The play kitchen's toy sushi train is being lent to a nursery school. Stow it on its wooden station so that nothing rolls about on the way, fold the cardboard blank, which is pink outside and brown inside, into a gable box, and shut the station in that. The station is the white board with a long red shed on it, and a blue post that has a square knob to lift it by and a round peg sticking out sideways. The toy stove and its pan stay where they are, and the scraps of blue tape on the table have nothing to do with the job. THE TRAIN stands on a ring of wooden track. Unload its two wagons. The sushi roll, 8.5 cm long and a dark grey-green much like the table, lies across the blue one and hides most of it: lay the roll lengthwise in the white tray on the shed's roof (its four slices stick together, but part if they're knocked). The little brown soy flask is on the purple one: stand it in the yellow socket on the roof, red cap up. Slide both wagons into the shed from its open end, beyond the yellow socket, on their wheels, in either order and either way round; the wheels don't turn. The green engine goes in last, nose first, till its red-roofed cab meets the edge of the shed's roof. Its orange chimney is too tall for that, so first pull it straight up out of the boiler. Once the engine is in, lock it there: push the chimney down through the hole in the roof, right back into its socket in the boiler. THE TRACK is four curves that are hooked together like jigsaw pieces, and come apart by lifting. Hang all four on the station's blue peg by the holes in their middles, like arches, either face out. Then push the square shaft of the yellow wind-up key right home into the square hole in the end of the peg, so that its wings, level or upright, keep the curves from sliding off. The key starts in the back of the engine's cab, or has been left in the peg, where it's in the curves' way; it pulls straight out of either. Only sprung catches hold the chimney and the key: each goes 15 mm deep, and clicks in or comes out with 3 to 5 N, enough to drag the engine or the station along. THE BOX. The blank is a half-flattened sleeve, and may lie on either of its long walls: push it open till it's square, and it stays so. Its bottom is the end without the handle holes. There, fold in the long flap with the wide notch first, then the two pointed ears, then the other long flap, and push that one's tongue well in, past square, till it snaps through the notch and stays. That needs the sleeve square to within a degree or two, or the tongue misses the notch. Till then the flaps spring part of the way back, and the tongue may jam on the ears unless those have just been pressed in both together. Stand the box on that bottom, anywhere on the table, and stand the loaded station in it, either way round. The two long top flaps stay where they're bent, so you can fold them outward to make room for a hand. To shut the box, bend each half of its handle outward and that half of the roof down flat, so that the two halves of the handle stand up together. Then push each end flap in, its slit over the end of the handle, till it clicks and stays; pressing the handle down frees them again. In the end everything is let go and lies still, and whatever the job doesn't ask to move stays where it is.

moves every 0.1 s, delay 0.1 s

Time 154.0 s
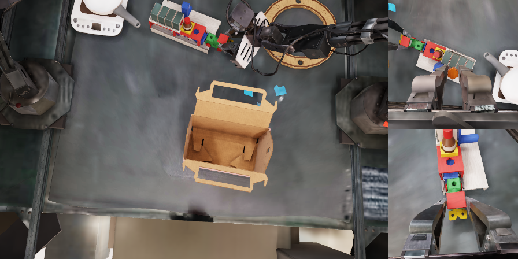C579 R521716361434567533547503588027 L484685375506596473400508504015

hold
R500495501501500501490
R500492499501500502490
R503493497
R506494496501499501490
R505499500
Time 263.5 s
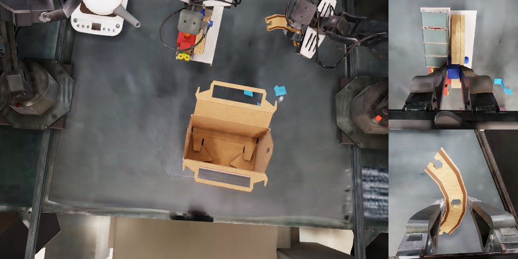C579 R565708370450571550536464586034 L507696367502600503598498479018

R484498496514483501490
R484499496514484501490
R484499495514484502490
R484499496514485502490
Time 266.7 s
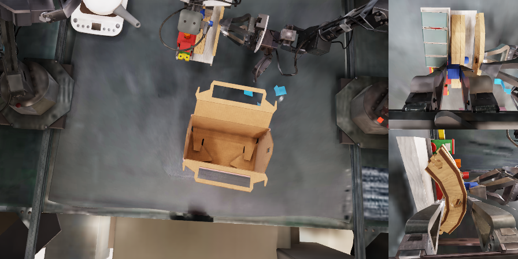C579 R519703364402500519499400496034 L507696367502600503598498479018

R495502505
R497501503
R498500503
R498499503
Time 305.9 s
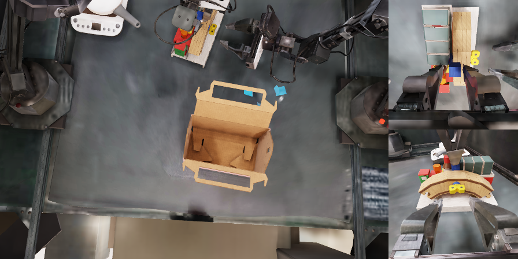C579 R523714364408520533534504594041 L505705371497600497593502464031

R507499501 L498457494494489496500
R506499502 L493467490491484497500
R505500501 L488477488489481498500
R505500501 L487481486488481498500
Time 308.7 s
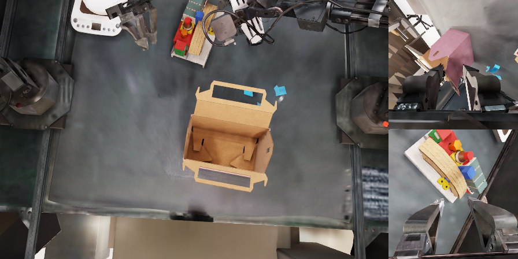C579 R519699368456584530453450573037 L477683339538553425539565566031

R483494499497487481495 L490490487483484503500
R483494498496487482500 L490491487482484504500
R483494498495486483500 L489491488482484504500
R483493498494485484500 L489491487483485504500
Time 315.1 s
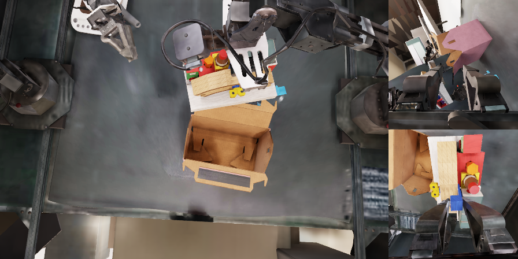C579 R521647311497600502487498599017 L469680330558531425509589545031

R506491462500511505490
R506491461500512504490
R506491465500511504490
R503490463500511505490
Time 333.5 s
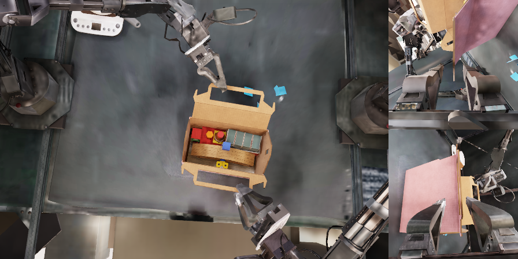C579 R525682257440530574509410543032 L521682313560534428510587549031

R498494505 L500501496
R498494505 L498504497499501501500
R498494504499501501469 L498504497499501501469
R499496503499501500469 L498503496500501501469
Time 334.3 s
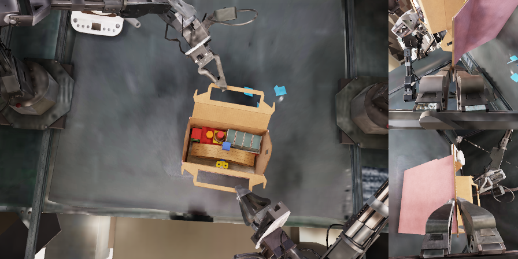C579 R525681258441531574509411544001 L521682313560534427510587549002

R499499509491500501500 L497496485508500500499
R499500515483500502500 L496490472517501499499
R500500521478501503500 L495488462522502498499
R501501523477501503500 L494490459522502497499
R501504524477501503500 L495495462521502497499
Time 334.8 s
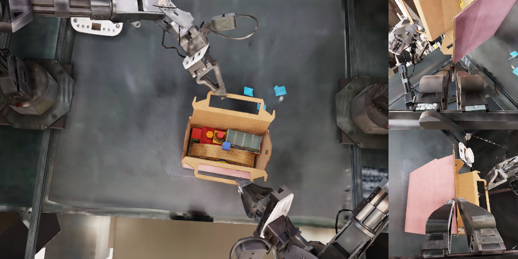C579 R525679262439543567512422561001 L520679306561545435511577563002

R501507523477501503500 L495498467521501496499
R501510522478501503500 L496501471521500496499
R501511522478501502500 L496502472521500496499
R501514521478501502500 L497504474521500495499
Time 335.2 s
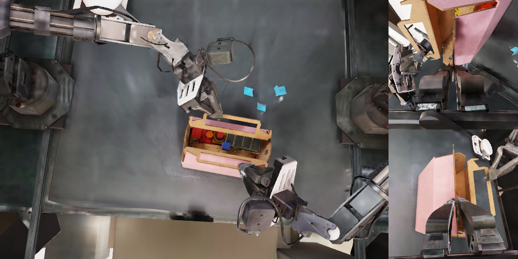C579 R526680270437557552516444581001 L518680296563558448514557581002

R500516521479501502500 L498505475521501495499
R500519517480500502500 L498512478521501496499
R500520514480499502500 L499517481521501496499
R501515511489500500500 L499513488514502497499
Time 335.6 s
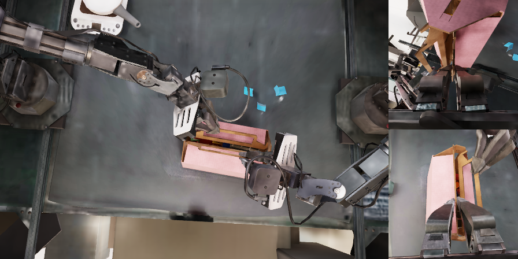C579 R527682276433566535518469593001 L517685289565567464514535592002

R502512507498500498500 L500508494506502499499
R501509504502500498500 L501503498
R501510503502500498500 L501502499
R501510503502500498514 L501502499501500500514
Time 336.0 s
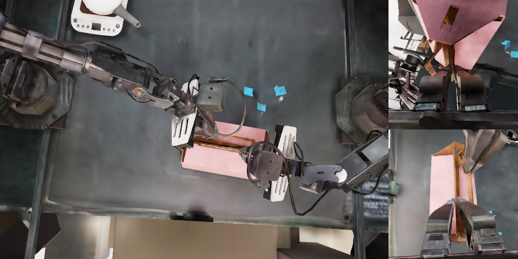C579 R527683278432567530518476595001 L516687288566568469516528595002

R500509503502501498513 L501502499501500500512
R501509501502500498509 L501502499501500500508
R501509499 L501502498
R500507498 L501502499
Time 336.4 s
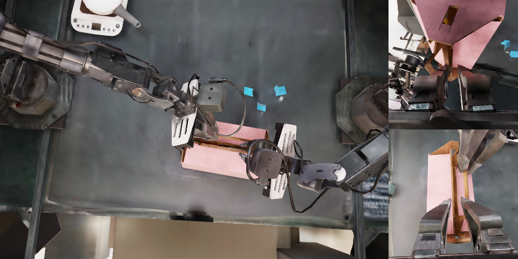C579 R528684279433567531519475595013 L516687288566569469516527595013

R500504497
R511494494501500499500 L491488505
R523486490501500498500 L480478510
R528477487 L473470511
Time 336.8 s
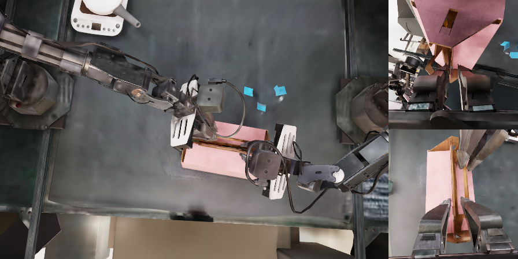C579 R529685279434568533519472594013 L515686288565569469516527595013

R525472487498499499500 L472469510
R508479495493500497512 L468481503505501501500
R492486501488501494512 L464492495511502502500
R486491505488503495506 L469498489512503501500
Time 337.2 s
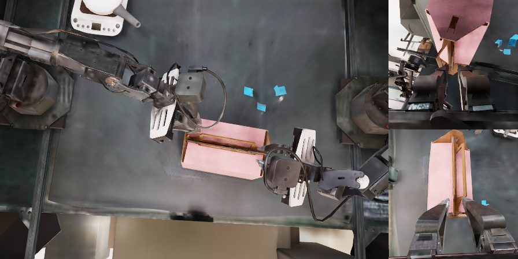C579 R536680276438572531516473595021 L505679291565570472516524596013

R484491508488504494513 L467499488514503497505
R486492507487503493512 L465500493515501494505
R488493505489503494507 L472498495513501494500
R487494505489503493513 L486508498510501494500
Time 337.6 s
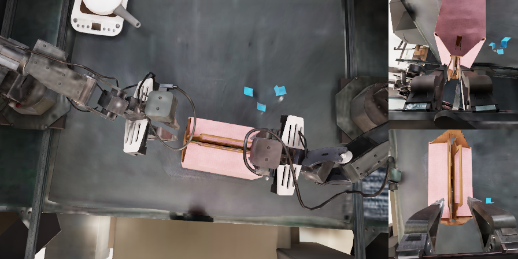C579 R532679280446580523517483597036 L493678287567572481517510598017

R487495503489502492512 L496518502508500495500
R488496505490503494506 L500518503505500497500
R489495503492503496513 L503518502504501499500
R491494498493501497513 L505517503
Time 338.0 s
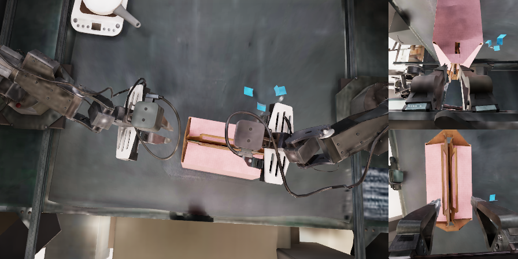C579 R529679283454587516518492598050 L491682287571569486517502599017

R492494497494500498507 L506516503502500501500
R492493498495501499500 L505514504
R492494498496501499500 L505512504501499502500
R493494498496500499500 L505511505
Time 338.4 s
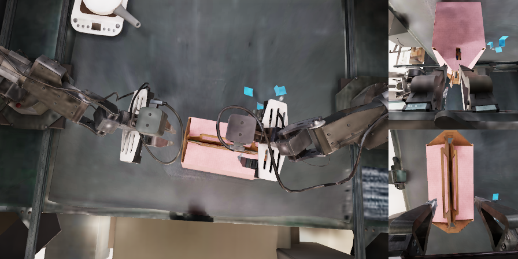C579 R527679283457590512519496598060 L492686286571569486519501598017

R493494498496500499500 L505511506
R493493498495501500500 L505510506501498501500
R494493497496501500500 L503508505
R495493498 L502506505
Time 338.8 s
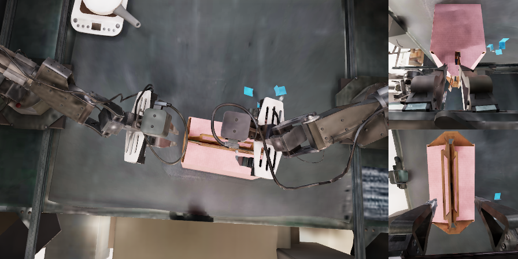C579 R526679283459591509519499598060 L493689286570570487518500598017

R496493498 L501503504
R496493498 L501504504
R496493498 L501504504
R497494499 L501504504
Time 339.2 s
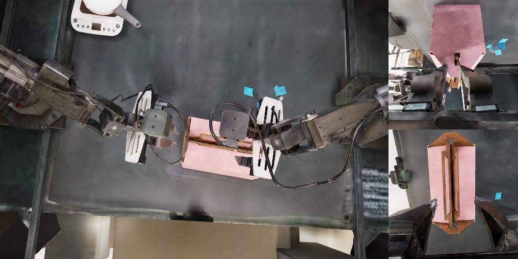C579 R525678283460591508519500598060 L494690287570570487518500598017

R498497499 L500503504
R499498499 L500501503
L500500502
hold
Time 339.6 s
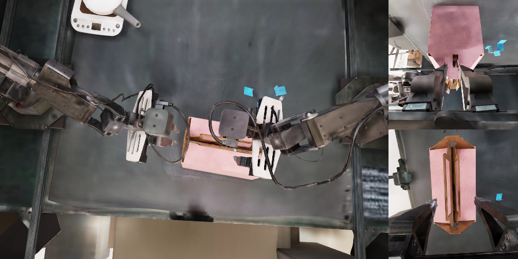C579 R525678282459591508519501598060 L494690287570570488517500599017

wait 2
R497510499500500502500
R495519498499500503500
R498529499500500501494
R501533500500501499494
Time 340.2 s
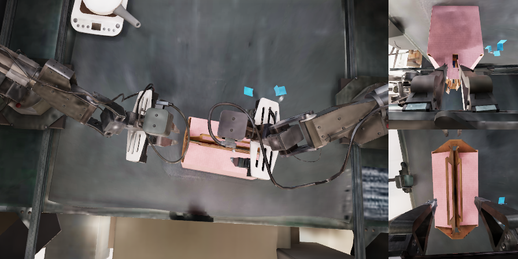C579 R523680282456589506519502598059 L494690288570570488517500599017

R503526501
R504524501
R504522502
R504522502
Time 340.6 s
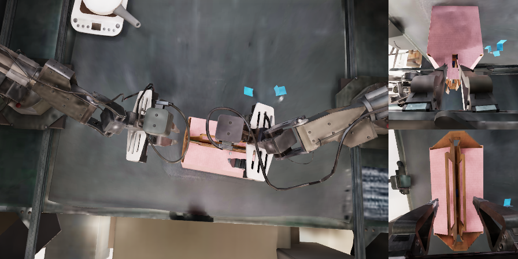C579 R522687281456589506519503598055 L494690288570570488517500599017

R504518502
R505515502502500498492
R505515503502501497492
R506514502502501497500
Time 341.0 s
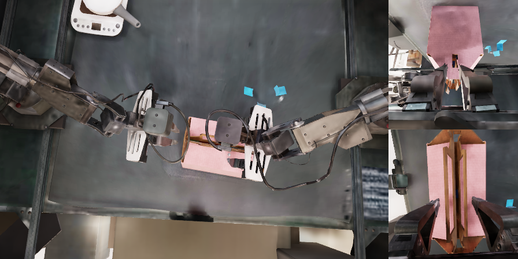C579 R523691282456590507519502598049 L494690288570570488517500599017

R506514501501500498493
R506514501501500498493
R505514501
R505511501501500498481
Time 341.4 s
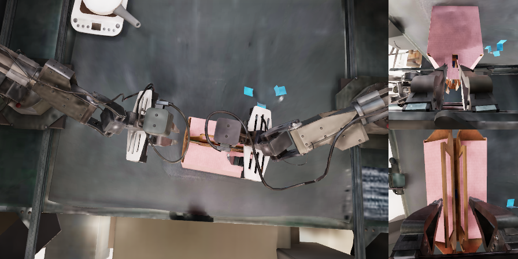C579 R523693282457590507519502598041 L494690288570570488517500599017

R506510501501500498482
R506509502501500498490
R506509501
R505508501
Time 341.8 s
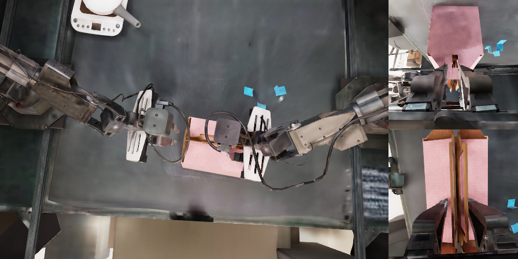C579 R523694282457590507519502598023 L494690288570570488517500599017

R506508502
R506508502501500498478
R504506501501500498478
R502503500500500499491
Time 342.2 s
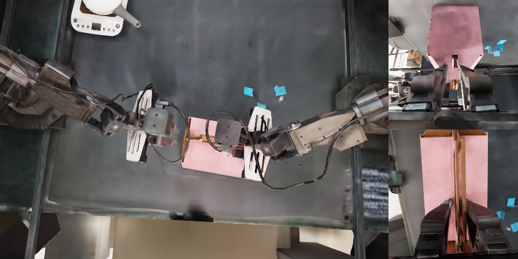C579 R524695282458590508519501598007 L494690288570570488517500599017

R502502499
hold
hold
hold
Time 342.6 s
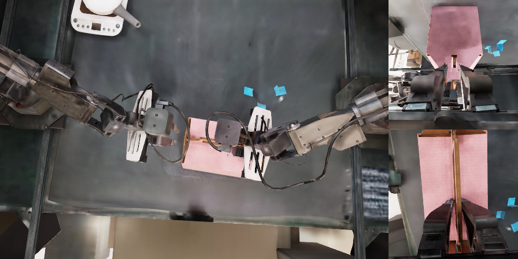C579 R524696282458590508520501598005 L494690288570570488517500599017

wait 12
L510495499
L519491498500499499500
L522492498
L520496499
L518500499
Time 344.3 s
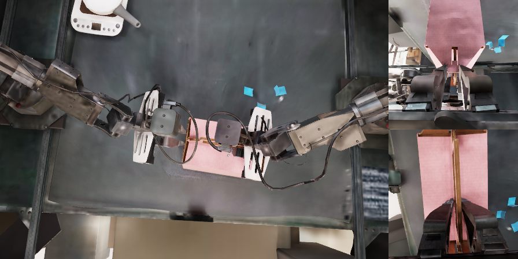C579 R524696282458590508520501598005 L498688287571570488516500599017

L517502499
L517503500
L516505499
L511503500
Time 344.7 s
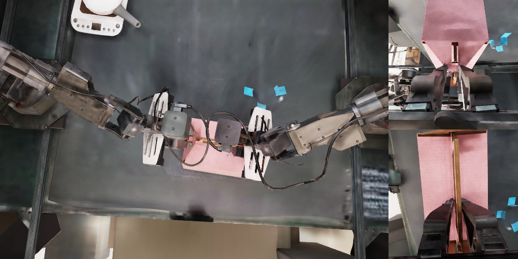C579 R524696282458591508520501598005 L503689286570570489516500599017

L507501500
L492498499
L481497499499501499500
L481497499
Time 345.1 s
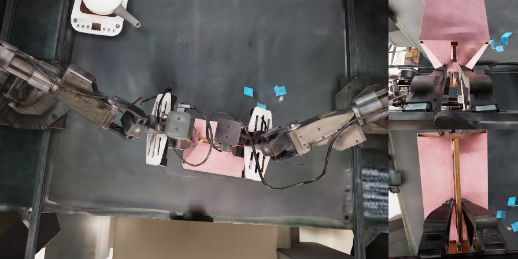C579 R524696282458591508520501598005 L503689286571570489515500599017

L481498498
L481498499
L481498499
L486500499
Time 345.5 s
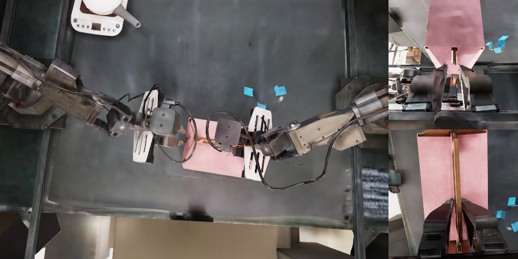C579 R524696282458591508520501598005 L497688287571569488516501599017

L488502500501501501500
L490502501
L490503501
L490503501501500502500
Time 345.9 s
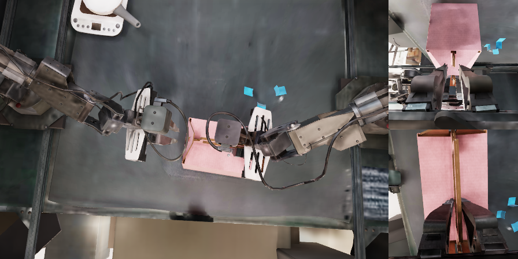C579 R524696282458591508520501598005 L493688288571569488516501599017

L490504501
L490503500
L493504499
L496503499
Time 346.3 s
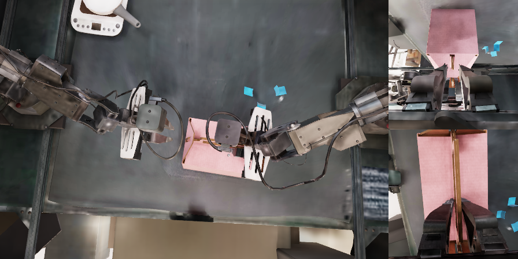C579 R524696282458591508520501598005 L491689289570570489515500599017

L498503498
L498502498
L498502499
L498503498
L499501498
hold
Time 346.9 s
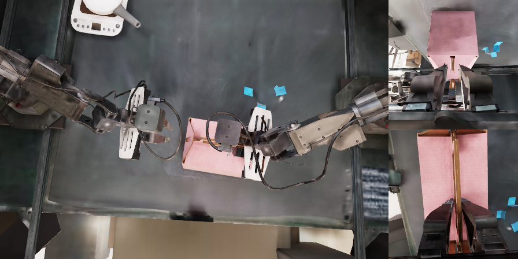C579 R524696282458591508520501598005 L490689289570571489516500599017

hold
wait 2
R499500500500500500536
R500500500501500499536
R507487500501501499526
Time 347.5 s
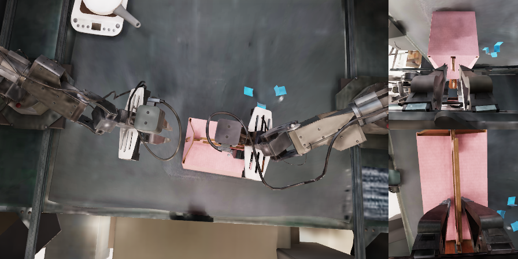C579 R524696283459591508520500598024 L490689289570571489516500599017

R514476499501500498506
R515465496500500500500
R513459495
R515459492499500507500
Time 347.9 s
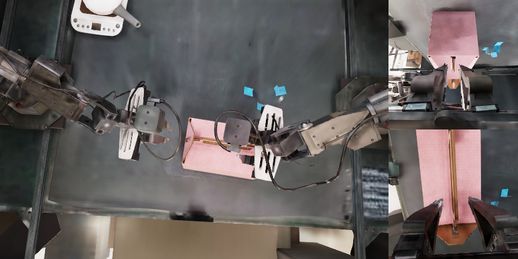C579 R530690282462592510520498598040 L490689289570571489516500599017

R518461489499499511500
R527473490500499516500
R534487494502498517500
R528494497502498514500
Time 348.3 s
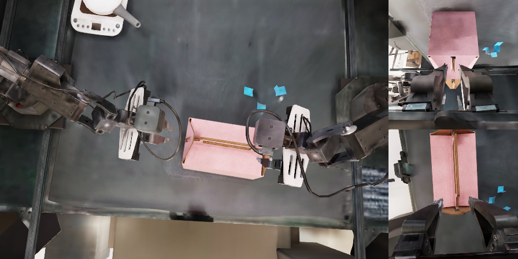C579 R539678279449586509519501598040 L490689289570571489516500599017

R528496497502498515500
R531497498502499517500
R526497496502498514500
R511510499502498510493
